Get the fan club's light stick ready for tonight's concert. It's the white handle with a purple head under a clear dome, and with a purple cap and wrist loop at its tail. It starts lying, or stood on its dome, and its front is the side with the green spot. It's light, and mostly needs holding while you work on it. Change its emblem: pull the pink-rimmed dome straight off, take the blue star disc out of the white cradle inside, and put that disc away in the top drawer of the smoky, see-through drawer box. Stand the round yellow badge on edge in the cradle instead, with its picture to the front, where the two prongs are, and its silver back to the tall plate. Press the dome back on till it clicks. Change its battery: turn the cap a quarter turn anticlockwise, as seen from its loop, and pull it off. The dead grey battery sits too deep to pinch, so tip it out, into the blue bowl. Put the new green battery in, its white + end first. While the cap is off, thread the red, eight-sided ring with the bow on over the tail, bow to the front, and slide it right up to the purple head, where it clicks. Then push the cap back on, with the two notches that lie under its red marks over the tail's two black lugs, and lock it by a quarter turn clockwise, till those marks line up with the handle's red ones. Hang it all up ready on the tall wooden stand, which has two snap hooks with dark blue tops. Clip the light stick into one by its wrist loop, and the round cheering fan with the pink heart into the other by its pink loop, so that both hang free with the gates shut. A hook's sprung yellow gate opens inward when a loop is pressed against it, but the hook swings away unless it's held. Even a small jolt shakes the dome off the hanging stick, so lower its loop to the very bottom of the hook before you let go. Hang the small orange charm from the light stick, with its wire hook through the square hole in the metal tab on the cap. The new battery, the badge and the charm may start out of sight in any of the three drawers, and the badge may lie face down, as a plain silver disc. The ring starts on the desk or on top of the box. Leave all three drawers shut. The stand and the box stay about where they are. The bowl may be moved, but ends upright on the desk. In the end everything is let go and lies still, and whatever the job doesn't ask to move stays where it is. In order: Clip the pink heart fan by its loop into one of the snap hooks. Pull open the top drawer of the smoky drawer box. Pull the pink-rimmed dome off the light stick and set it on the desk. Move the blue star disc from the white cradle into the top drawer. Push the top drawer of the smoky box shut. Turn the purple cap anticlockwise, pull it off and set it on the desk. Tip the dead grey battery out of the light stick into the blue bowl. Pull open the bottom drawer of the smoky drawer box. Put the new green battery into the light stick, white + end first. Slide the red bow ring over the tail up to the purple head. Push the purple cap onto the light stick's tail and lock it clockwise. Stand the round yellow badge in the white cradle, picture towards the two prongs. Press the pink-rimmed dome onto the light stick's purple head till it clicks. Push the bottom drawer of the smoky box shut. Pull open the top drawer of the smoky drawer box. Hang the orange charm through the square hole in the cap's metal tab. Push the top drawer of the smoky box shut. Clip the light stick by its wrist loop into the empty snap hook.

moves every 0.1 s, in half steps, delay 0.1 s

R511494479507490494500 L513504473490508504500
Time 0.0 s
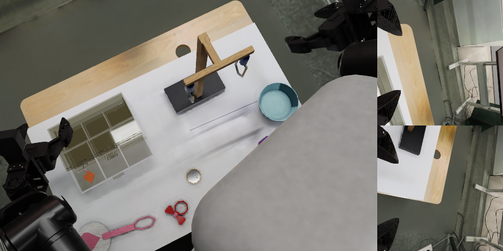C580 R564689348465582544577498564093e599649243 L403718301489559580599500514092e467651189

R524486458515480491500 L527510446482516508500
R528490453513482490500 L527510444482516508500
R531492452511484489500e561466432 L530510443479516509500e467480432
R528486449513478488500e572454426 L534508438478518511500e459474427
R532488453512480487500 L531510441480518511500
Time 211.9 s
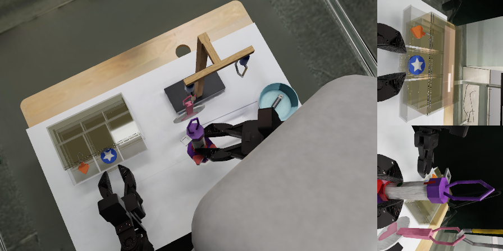C580 R502701278411546503513517598030e633629256 L445730265464556575590499543034e465635153

L521506455
L517506464
L514506471
L513504475
L513504475
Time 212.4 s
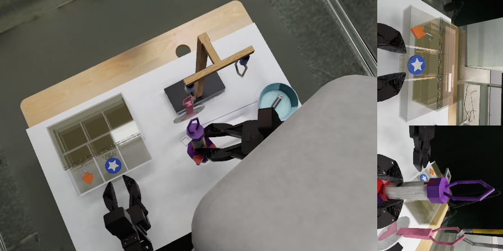C580 R502701278411546503513517598030e633629256 L449730258464557574590499544034e466633150

L513506475
L512506477e515492491
L511504479
L510504480
L508506486
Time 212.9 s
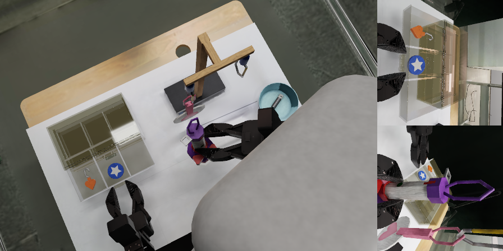C580 R502701278411546503513517598030e633629256 L450730255464557574590499544034e468632148

L506506492
L506504492
L506504492
L506506492
L505506493
L505504493
L506504492
L506506492
L505506493
L505504493
L506504492
L506506492
L506506492497500501518
L505504493497500501518
L505504493498500499515
L505504493498500499507
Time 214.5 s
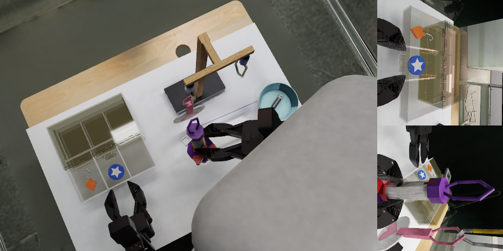C580 R502701278411546503513517598030e633629256 L450730254464557574590500544048e468631148

L505504493
L505504493
L505504493
L505504493
L505504493
L504504495
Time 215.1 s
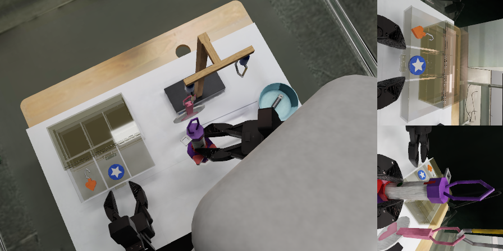C580 R502701278411546503513517598030e633629256 L451731254464557574590500544049e466629146

L499482480494504500500
L496460464489508500500
L466454477483516499500
L444462501477520499500
L447466517487516501500
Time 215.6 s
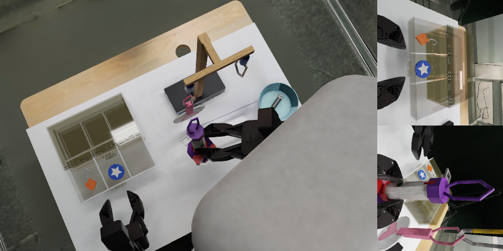C580 R502701278411546503513517598030e633629256 L445724250472568568594504534050e455621143

L452468517487516501500
L455478505478518500500
L455472516486516503500
L463478517485512500500
L469486513479510498500
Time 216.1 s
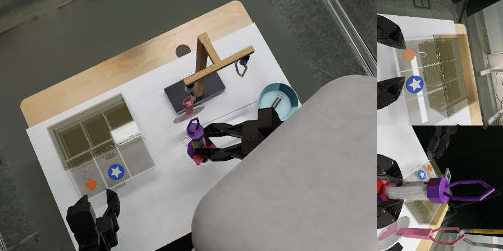C580 R502701278411546503513517598030e633629256 L437721249481579559597507522050e441616146

L467480521487508501500e469498522
L475488520482496501489e489524526
L481498514475486498489
L487496527477484497491
L491500527479484498500
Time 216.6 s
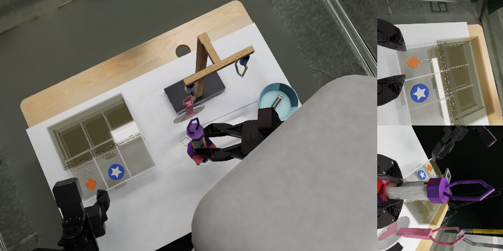C580 R502701278411546503513517598030e633629256 L432720251480590539596510525040e437622155

L498502521486488498500
L501504520486490498500
L502510512479488498500
L501508518482488497500
L499504517493494497500
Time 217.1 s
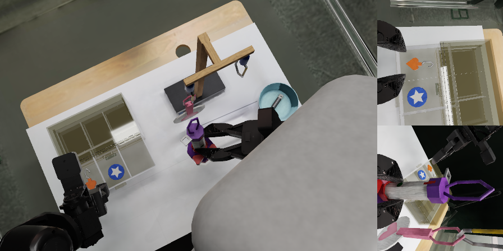C580 R502701278411546503513517598030e633629256 L432723253478596520593514533039e440634166

L498500510
hold
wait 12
L494518504
L491532507500502500500
L494534504
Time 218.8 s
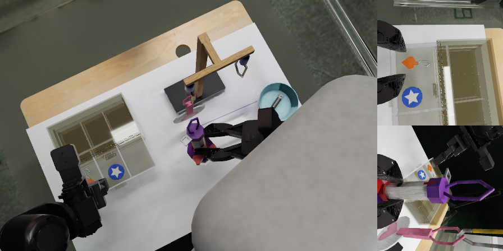C580 R502701278411546503513517598030e633629256 L431726255479596520593513533039e441637170

L497526503499504502500
L497522503
L499516502
L499514502
L499514502
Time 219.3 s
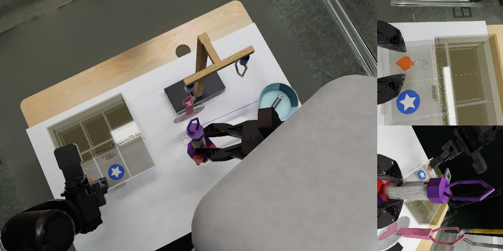C580 R502701278411546503513517598030e633629256 L430730256479596520594514531039e440637172

L499516502
L499516502
L499512502
L500506500500500500461
L502502501500500500461
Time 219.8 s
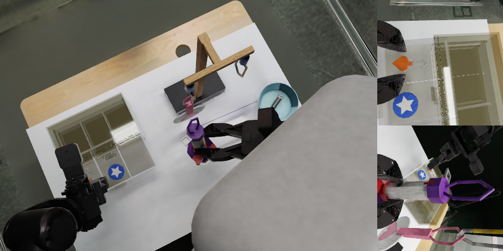C580 R502701278411546503513517598030e633629256 L429733256479596520594514532029e440637173

L502502501500500500472
L502502501500500500473
L503502499500500500473
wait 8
R500500500500496504490 L503490499
R500500500499494508490 L503478499
R501502503500494506490 L498452504
R499500502498496506490 L498432506504500500490
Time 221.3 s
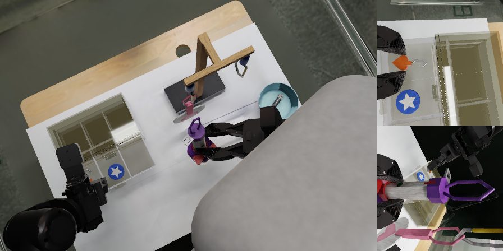C580 R502701278410543500508517598030e633630256 L431729255479596520594514531029e439636171

R497498503500496506490 L497434507
R497500501500496506490 L511450511516508498490
R497500501500494506490 L528460520528516494490
R497500501499494508490 L540466514531518493490
R498498504499494508490 L543466511531518493490
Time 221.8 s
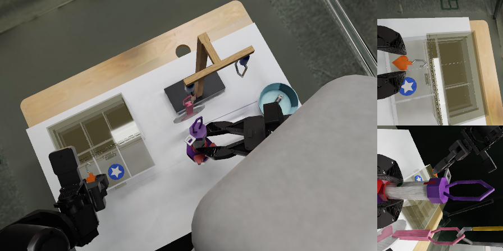C580 R502701279407537495502519598030e631631257 L438716261488590542597503523029e437628161

R499502502497494507490 L546468510529518493490
R497500503499494508490 L546468510529518493490
R497500503499494508490 L545468512531518493490
R497500501499494508490 L546470510529518493490
L547472511529518493490
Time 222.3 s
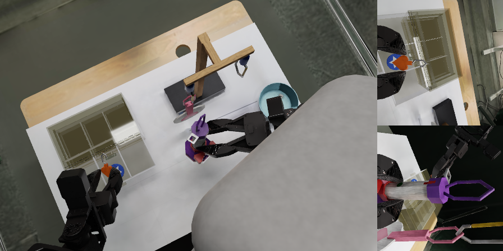C580 R502701279405531489495520598030e629633258 L449708265501576565599492508029e436618150

L547472513529518493490
L546476508530518491490
L545474512530518491490
L543476511529516493490
L544474514529516493490
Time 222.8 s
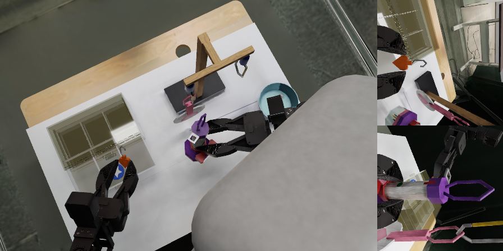C580 R501701279405530489495520598030e628633258 L463698270521551583598485485029e440616146

L544476514530516491490
L542472519532516491490e535534504
L540474519531516493490
L539472520532516491490
L540472523532516491490
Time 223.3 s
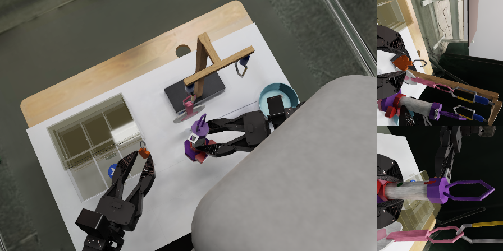C580 R501701279405530489495520598030e628633258 L474691273537526589593484467029e447623148

L540472523531516493490
L540470523532516491490
L538472522532516491490
L521486517519508497490
L517490518514504497490
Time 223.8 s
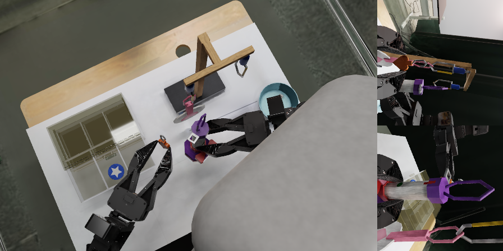C580 R501701279405530489495520598030e628633258 L485684277550501587586488451029e454634155

L524484516517508496490
L525486517515508495490
L510494513509504499490
L508498512
L511500511
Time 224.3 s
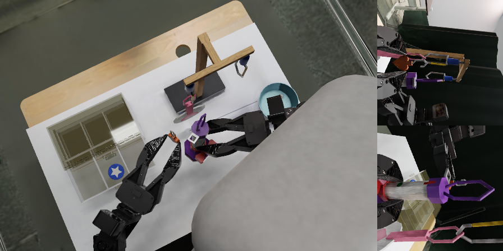C580 R501701279405530489495520598030e628633258 L490682279554492584583492445029e457638160

L511498511
L509498510
L506498511
L504498510
L505498509
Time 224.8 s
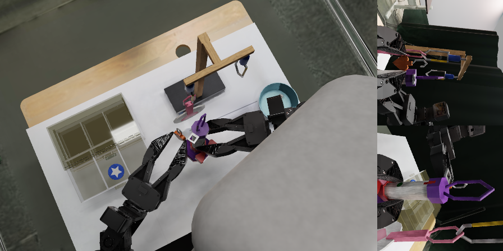C580 R501701279405530489495520598030e628633258 L493682281554492584583491445029e459639161

L505498509
L503498508
L499498508
L498498506
L496498505
